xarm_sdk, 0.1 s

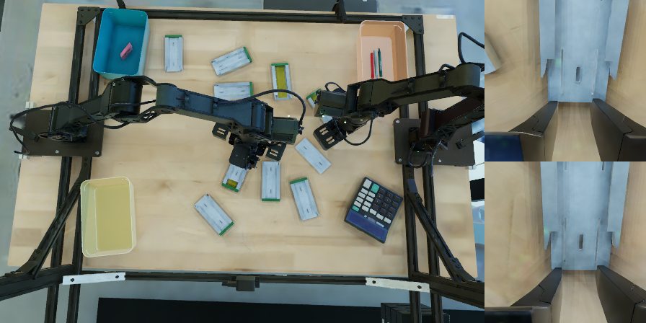R 30 -257 14, 0 -1 -100, 57 -82 1, 23. L -16 -2 14, 0 0 -100, 36 93 1, 23. Camera -246 18 1004, 18 0 -98, 2 -100 1
right.set_servo_cartesian([30.0, -257.1, 14.0, 179.6, 0.0, 34.6])
right.set_gripper_position(250)
left.set_servo_cartesian([-15.7, -2.3, 14.2, 179.7, 0.1, 158.7])
left.set_gripper_position(248)

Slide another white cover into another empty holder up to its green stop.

right.set_servo_cartesian([42.1, -248.3, 13.9, 179.7, -0.1, 34.9])
right.set_gripper_position(235)
left.set_servo_cartesian([-30.2, 4.1, 13.4, 179.8, 0.1, 158.9])
left.set_gripper_position(234)
